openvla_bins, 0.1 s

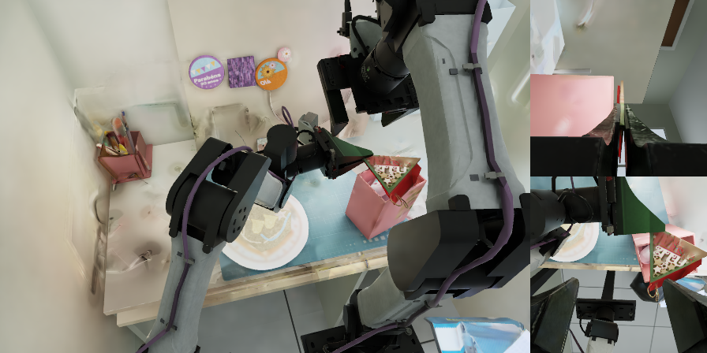R 157 -90 587, -12 20 97, 97 -20 16, 87. L 208 -47 732, 95 -29 13, -10 -66 -75, 4. Camera 702, -1 -62 -79

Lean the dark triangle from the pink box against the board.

127 130 127 131 127 125 255 122 126 125 130 128 128 0
